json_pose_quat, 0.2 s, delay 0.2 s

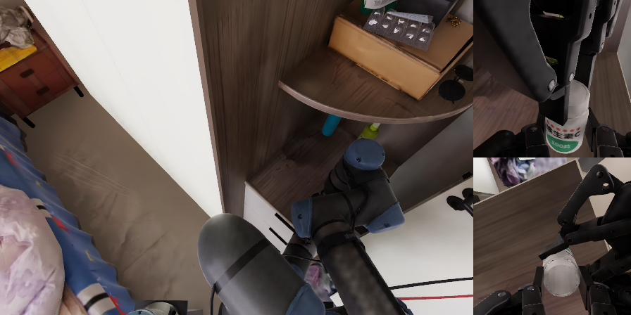R 360 -284 144, -1 0 -100, -40 92 1, 35. L 358 -283 108, 78 -50 -38, -54 -84 0, 37. Camera 73 -10 985, 46 1 -89, 1 -100 0
{"right": {"position": [0.360, -0.284, 0.144], "rotation": [0.006, 0.203, -0.979, -0.002], "gripper": 0.035}, "left": {"position": [0.358, -0.283, 0.108], "rotation": [0.158, 0.796, -0.236, 0.534], "gripper": 0.037}}

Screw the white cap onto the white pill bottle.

{"right": {"rotation": [0.006, 0.190, -0.982, -0.002], "gripper": 0.000}, "left": {"gripper": 0.006}}
